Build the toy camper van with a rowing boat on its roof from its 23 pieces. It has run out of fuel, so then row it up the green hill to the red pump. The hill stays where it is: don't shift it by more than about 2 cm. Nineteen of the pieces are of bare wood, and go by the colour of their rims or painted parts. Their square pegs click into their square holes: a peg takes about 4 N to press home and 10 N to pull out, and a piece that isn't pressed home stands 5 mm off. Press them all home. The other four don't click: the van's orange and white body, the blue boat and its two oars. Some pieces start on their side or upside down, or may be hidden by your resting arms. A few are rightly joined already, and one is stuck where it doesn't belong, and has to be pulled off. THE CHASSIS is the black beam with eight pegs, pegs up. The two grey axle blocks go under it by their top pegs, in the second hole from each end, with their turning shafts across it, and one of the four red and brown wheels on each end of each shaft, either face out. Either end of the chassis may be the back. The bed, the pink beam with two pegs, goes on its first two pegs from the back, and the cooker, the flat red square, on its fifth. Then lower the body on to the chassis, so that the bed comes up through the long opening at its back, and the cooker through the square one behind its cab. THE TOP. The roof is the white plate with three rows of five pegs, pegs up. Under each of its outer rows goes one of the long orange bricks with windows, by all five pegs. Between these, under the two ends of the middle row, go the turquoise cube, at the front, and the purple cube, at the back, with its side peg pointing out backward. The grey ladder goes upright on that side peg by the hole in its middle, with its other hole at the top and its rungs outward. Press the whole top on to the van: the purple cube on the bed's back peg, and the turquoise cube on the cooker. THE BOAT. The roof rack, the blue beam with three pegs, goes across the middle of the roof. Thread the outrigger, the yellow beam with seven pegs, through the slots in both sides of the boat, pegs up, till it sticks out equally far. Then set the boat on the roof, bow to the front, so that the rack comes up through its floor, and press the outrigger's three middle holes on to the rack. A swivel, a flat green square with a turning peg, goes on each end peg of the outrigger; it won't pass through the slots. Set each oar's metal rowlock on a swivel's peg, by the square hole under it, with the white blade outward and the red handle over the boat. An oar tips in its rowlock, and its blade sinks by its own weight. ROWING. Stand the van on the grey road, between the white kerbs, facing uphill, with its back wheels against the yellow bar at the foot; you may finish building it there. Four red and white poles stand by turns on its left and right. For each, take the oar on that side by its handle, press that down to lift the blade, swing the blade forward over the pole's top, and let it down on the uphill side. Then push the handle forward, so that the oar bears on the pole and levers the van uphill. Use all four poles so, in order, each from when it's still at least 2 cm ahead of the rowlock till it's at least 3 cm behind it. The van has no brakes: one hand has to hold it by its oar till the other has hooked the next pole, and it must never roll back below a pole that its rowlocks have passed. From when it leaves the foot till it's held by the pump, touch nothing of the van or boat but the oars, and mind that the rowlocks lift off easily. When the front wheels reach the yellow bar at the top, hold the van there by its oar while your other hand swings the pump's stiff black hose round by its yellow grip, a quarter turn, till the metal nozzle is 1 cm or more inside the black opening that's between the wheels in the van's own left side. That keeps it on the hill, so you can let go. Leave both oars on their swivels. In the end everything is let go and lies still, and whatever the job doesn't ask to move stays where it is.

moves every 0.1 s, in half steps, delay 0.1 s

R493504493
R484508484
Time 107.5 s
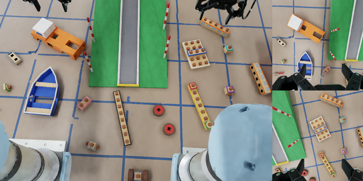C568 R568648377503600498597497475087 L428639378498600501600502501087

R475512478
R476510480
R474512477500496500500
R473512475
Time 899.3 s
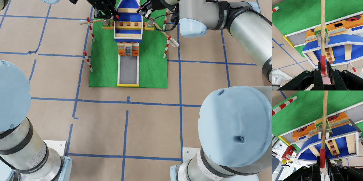C568 R502661403448578535458513410018 L480662394555583494531486594018

R497500514499484498500 L502492535499470496500
R497500514499484498500 L502494535501468494500
R497500514499484498500 L501494536501468494500
R499500516501482497500 L502494538501468494500
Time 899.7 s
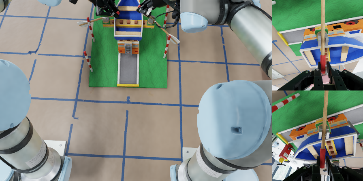C568 R502661404447579532464513408018 L481661398557582501519486597018

R499500516501482497500 L502492538501468494500
R499500516501482497500 L500492539501468494500
R497500517501482497500 L500492539499466496500
R499500516499482498500 L499492537499466496500
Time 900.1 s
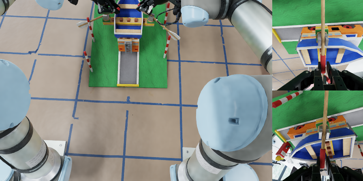C568 R501661406446579528471514405018 L481661403558581509505485599018

R499500516499482498500 L497494538499466496500
R499500516499482498500 L497496538499468496500
R499500516499484498500 L499496537499468496500
R499500513499488498500 L499496527499476496500
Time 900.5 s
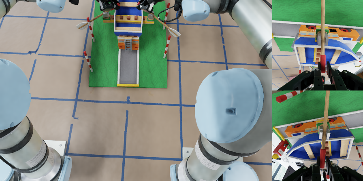C568 R501660408444580524479514403018 L481660407557580517491485599018

R498500511501488497500 L498498526501478497500
R500500510501488497500 L500498524501478497500
R500500510502490499500 L499498520501482497500
R500500510500490500500 L499498520501482497500
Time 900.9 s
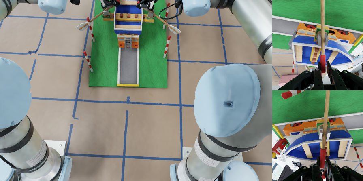C568 R501660409444580521484514402018 L480659411557579523481486597018

R500500510500490500500 L499498520501482497500
R500500510500490500500 L499498520501484497500
R501502509499490498500 L498498518501484497500
R500502507499490498500 L500498517501484497500
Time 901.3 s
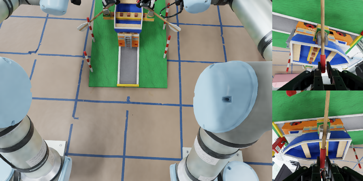C568 R501660410443580518488514402018 L480659413556579527474486595018

R500502507499492498500 L499500516499486498500
R500502507500494500500 L499500513499488498500
R500502507500494500500 L499500513499488498500
R500502507 L499500513499490498500
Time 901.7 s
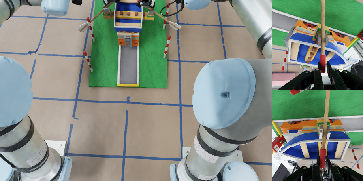C568 R501660411443581516492514401018 L480658415555578530468486594018

R500502507500494500500 L501498512501490497500
R502502506 L500498510502492499500
R501500504 L500498510502492499500
R501500504499496498500 L500500507500492500500
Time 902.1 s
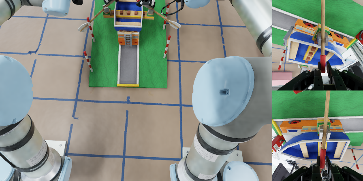C568 R501660411443581515494514401018 L480658417554578533464486592018

R501502504499496498500 L500500507500494500500
R501502504 L500500507499494498500
R501502504500494500500 L500500507499494498500
R501502504 L500500507500494500500
